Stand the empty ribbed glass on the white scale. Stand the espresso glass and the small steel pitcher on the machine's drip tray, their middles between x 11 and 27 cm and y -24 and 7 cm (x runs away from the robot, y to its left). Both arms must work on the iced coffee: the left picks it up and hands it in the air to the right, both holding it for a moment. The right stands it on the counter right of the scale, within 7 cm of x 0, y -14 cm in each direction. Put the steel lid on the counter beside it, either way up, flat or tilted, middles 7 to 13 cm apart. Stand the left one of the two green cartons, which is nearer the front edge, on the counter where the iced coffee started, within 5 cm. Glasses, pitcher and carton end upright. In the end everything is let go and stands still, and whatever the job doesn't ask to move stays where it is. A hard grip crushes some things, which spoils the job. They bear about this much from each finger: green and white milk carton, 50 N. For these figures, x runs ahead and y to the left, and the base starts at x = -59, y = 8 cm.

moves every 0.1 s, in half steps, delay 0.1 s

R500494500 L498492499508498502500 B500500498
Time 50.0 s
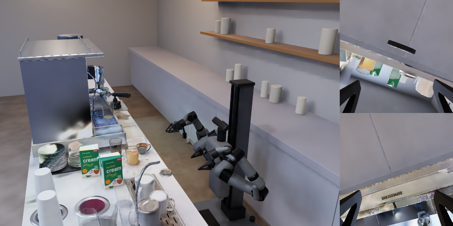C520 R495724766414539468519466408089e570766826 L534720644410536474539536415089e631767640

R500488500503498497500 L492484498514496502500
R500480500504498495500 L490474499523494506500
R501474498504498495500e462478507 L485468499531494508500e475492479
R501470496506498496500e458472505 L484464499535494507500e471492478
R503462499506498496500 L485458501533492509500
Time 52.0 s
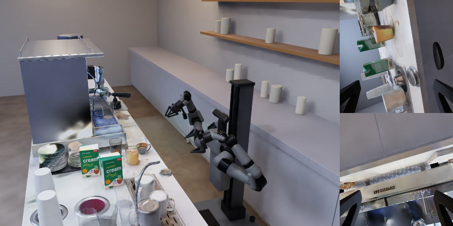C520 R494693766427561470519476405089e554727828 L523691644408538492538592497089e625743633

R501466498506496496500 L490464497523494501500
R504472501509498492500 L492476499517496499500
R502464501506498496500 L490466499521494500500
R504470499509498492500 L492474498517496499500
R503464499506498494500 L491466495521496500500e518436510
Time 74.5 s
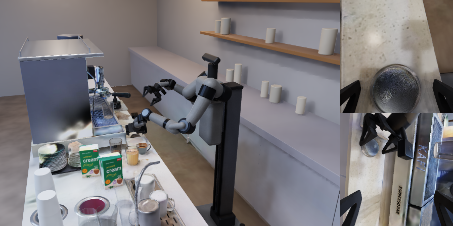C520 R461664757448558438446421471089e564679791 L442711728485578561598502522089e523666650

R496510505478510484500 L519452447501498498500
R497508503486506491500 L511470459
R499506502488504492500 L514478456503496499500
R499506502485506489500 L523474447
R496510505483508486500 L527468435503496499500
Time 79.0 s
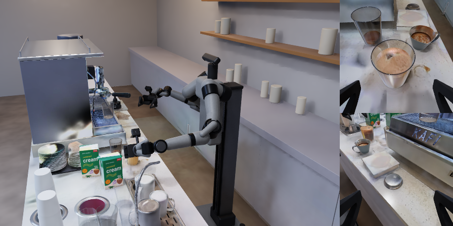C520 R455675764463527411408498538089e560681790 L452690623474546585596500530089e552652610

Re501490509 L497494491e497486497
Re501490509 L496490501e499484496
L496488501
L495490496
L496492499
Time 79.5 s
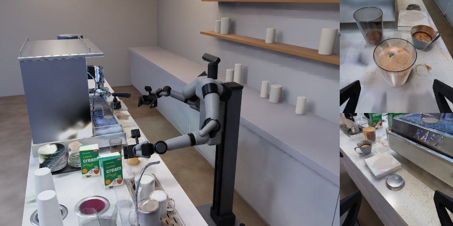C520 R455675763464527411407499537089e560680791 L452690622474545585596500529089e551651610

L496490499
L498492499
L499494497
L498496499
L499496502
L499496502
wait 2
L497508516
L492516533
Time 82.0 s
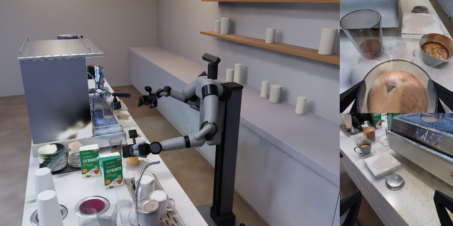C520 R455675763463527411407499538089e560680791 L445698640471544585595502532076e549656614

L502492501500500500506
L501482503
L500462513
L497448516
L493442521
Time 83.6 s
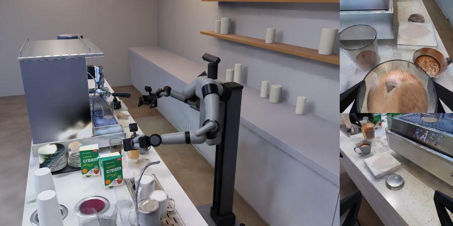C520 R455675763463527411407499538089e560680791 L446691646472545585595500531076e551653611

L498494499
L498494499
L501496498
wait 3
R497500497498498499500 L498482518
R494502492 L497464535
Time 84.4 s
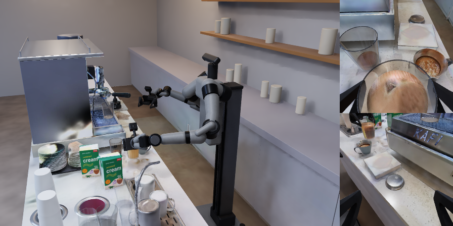C520 R455676763463527411407500538089e560680791 L446689646471544585595501532076e551653611

R493504489496496499500 L499458554
R491502489497496503500 L499462563
R490500491497496503500 L502472553
R489500488499496502500 L501480555
R488502486499494502500 L503482564
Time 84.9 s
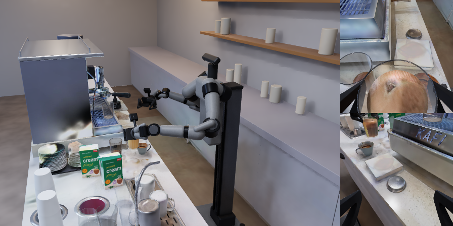C520 R453678761466524409406501535089e558680791 L445680660471544585595502532076e551651610

R488502486499494502500 L505484563
R487506488499494502500 L503488568
R486506485501494503500 L501494570e487518515
R487506483501494503500 L504496566e489520515
R485504482501492503500 L505500569
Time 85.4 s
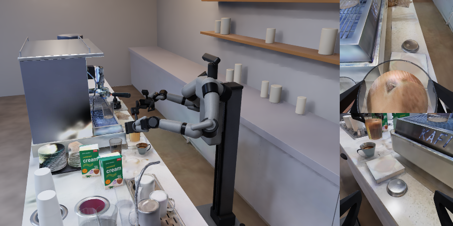C520 R451680757471522407405501530089e554680792 L446677676472544585595501531076e548652612

R483508482502492501500e475482519 L503508568499498497500
R485506482502492501500e479480521 L504504566
R487504481502492501500 L501502570
R486506479502492501500 L494502572
R485504482503492503500 L493500567
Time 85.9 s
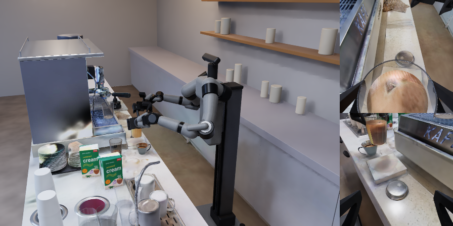C520 R448683752478523405403502523089e549678795 L446679692471544585594499533076e544656617

R484502484503494503500 L493500569
R486504485502494501500 L488504570e468524540
R488504486502494501500 L489504566e473524540
R489502488504494501500e482484511 L490504570
R490502486503494503500e481482513 L488508572
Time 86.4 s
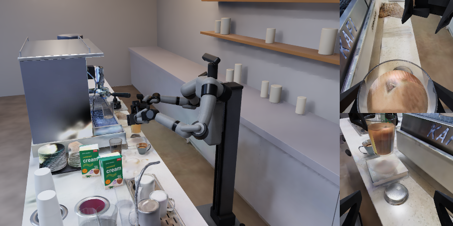C520 R445686748483524405402501518089e544676796 L443679708471544585595500532076e537661625

R489502488 L488506565
R490500491500496500500 L488498563
R492498491 L485500554
R494496492 L489502549
R496496494 L494502540
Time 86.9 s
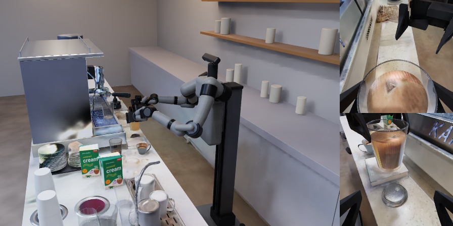C520 R443687746485524404401501515089e541674797 L440681722471544585595499532076e530663634

R496496494 L495500530
R495496496501498503500 L496500526
R497498497 L497502524
R497498497 L497502522
R497498497 L496502520
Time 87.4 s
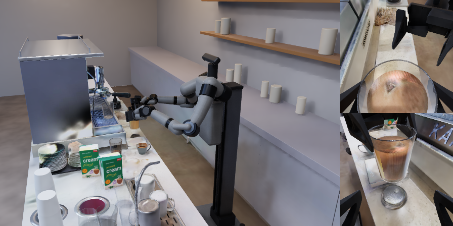C520 R442687745486524404401501515089e540674797 L439681727471544585595499532076e527663638

R497498497 L498500520
R497498497e493488508 L498500520
R499498497e493486508 L499500516
L501500511
L502502507
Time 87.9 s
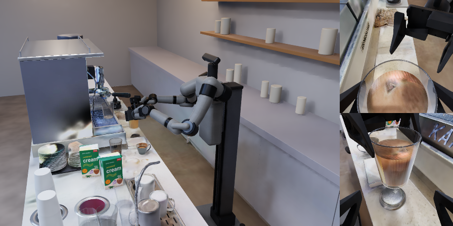C520 R442687745486525404401500514089e540673798 L438681730471544585595499532076e526663640

L502502507
L502500507
L502500507
L503500505
hold
hold
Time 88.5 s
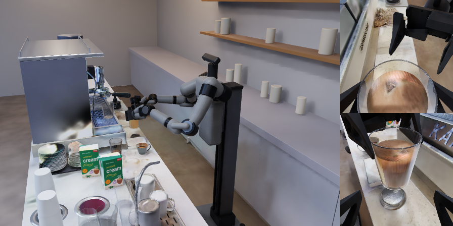C520 R442687745486525404401500514089e540673798 L438681731471544585595500532076e526663640

hold
R500504481
R499508464
R499508445
R493502443
R494496460
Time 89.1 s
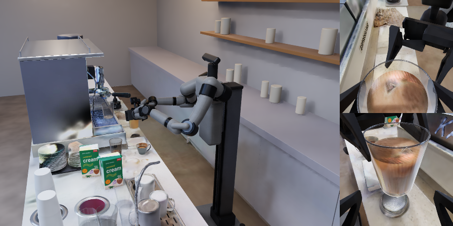C520 R442691736486525404401501515089e539673798 L438681731471544585595500532076e526663640

R493496468
R494498467
R497496463
R496494473
R496494480
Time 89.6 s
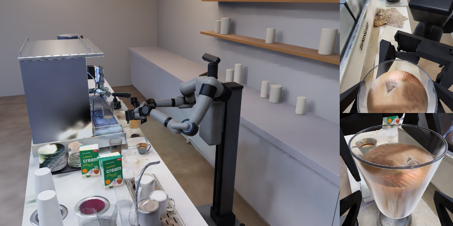C520 R441693729486525404401501515089e536674796 L438681731471544585595500532076e526663640

R497494482
R497494482
R497494482
R498494480
R497494482
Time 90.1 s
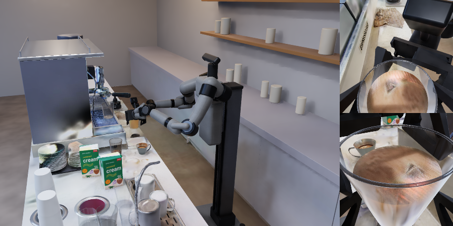C520 R440694726486525404401501515089e535674796 L438681731471544585595500532076e526663640

R498490487501498503494
R498490493501498503494
R499490496502498501488
R499492496500498500488
R500492494499498502488
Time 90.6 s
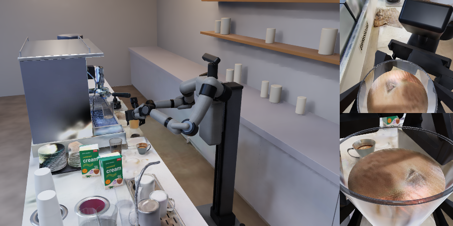C520 R440694725486525404401501514072e534675795 L438681731471544585595500532076e526663640

R499492496499498502488
R501494498500500500488
R498494499502500501488
R501494498500498500494
R501494498499498502494
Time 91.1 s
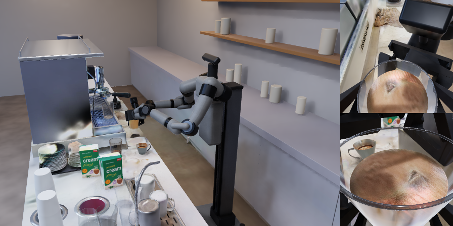C520 R440694725487525404401501514066e534675795 L438681731471545585595500532076e526663640

R498494499499500502494
R500494500500500500504
R500494500
R501494498
R501496498
R501496498
R500496500
R500496500
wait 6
L500498500500498500515
L500498500500498500515
L501500498500498500510
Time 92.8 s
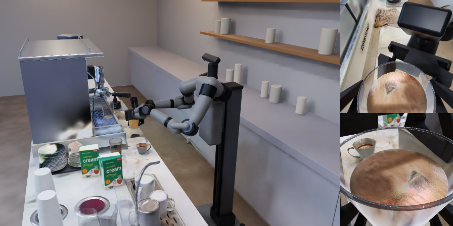C520 R440694724487526404401501514067e534675795 L438680732471544585595501532088e526663640

R500494500 L498508493
R498494499 L498506493
R498494499 L499502496
R500494500
R500496500 L505490483
R500496500 L510480468
R499496502 L511470451499502497500
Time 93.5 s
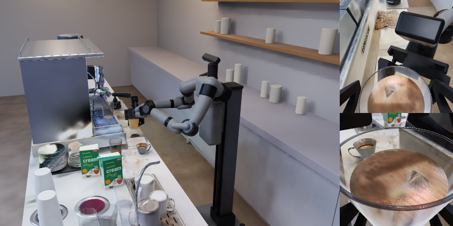C520 R440694724487526404401501514067e534675795 L439678729469543585594502533089e527662638

R499496502 L511466445
R499496502 L500458441500504500500
L491454443
L487458448500504500500
R498500506 L473460454502498501500
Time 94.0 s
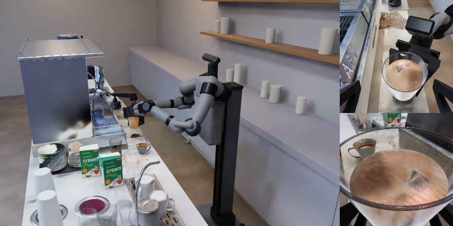C520 R440694724487525404401501514067e534675795 L438669715472544585595501531089e528658631

R495504509500504500500 L461460458504490501500
R494508513 L456462459504486501500
R492512518501508498500 L455464463502486501500
R491514522501510498500 L448462465502484501500
R488516524501510498500 L448460467504482501500
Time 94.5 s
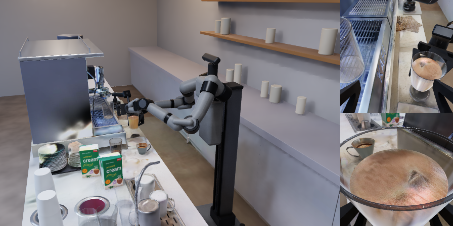C520 R439695727484526405401500517067e535675795 L427661704461542582591501542089e526654630

R487520527501510498500 L449460469504484501500e479490519
R485520533500514500500 L446462470502486501500
R486518529500512500500 L459470478502490501500
R485528535501514498500 L469474486502492501500
R482532545501518498500 L469478484500492500500
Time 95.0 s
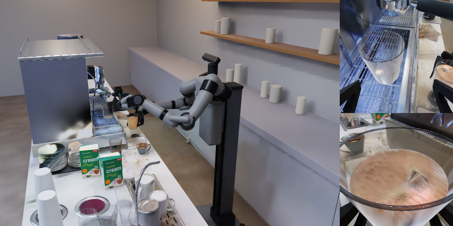C520 R436699733476525406403500525067e537676794 L415653697452539578585501552089e522651634

R479536552503522499500 L478486489
R481536546503520499500 L493488496
R489524528501512498500 L500496500
R491520522501510498500
R489522522502510501500
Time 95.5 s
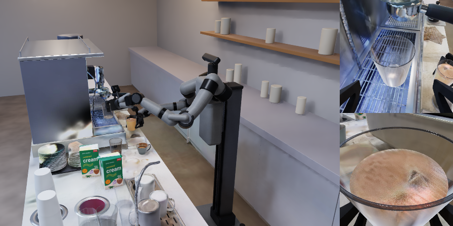C520 R433705741465525410407501537067e539678793 L412651696450539577584501554089e520650635

R490524524502510501500
R495524517501508498500
R497522510
R498520508501504498500
R496516507
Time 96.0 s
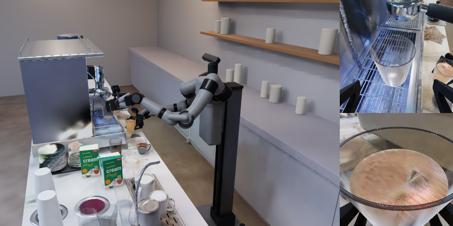C520 R432710745460525412409501542067e540679792 L412652695450540577584501554089e520650635

R496514505 L500496500
R497516501
R497514501
R499510502
R499508502
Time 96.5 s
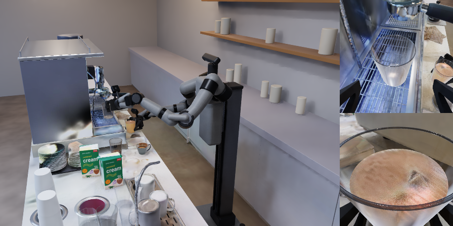C520 R431711746459525412409500542067e539680791 L412652695450540577584501554089e520650635

R501510503
R502510501
R502510501
R501506503
R501506503
R502506501
R502506501
R502506501
R502504501
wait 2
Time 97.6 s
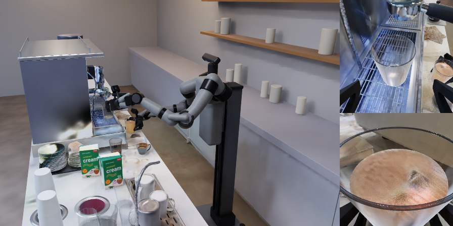C520 R430711746459525412410499543067e539680791 L412652695450540577584501554089e520650636

R502500501500502500524 L489506515
R502500501500502500524 L478514529
R500496500500502500515 L471518545
R498494499 L467520557
R500494500 L467520563
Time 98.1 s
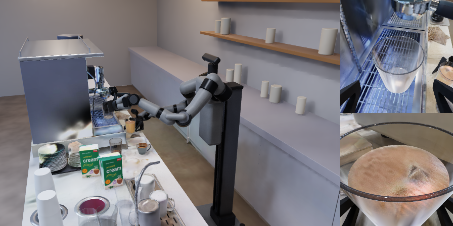C520 R430712746458525413410500544089e540680791 L406656701449540576583500555089e516649641

R500492500 L468518561
R508486515 L473514550
R515480532 L481508540
R525472548 L491500522
R533466548500500500500 L496496511
